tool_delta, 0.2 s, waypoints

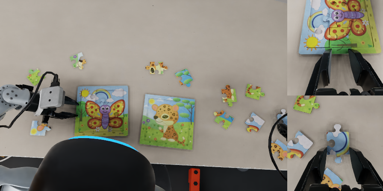R 389 647 124, 1 83 56, 100 1 -3, 39. L -193 656 175, 75 66 0, 1 -1 -100, 29. Camera 672, 0 95 31, 100 0 0

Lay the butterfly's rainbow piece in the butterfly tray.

R503501499499501499496 L492505502498496497501
